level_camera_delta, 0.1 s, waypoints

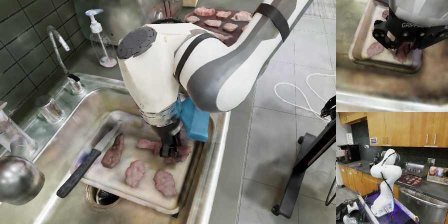R -11 514 285, 14 99 0, 19 -3 98, 32. Camera 422, -5 78 63, 100 7 0

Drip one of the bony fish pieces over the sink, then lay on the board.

R501476501500501500468
